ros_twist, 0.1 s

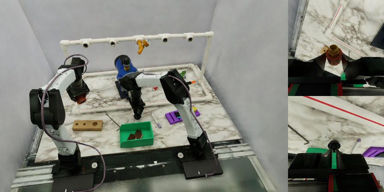R 277 -28 50, 2 5 -100, 27 -96 -4, 9. L 346 291 171, 43 26 -86, 51 -86 0, 52. Camera -425 22 886, 71 -9 -70, -12 -99 0

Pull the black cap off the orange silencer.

right_twist: {linear: {x: -0.001, y: 0.004, z: 0.003}, angular: {x: 0.00, y: 0.00, z: 0.00}}
right_gripper: {position: 0.000}
left_twist: {linear: {x: 0.000, y: 0.000, z: 0.000}, angular: {x: 0.00, y: 0.00, z: 0.00}}
left_gripper: {position: 0.011}
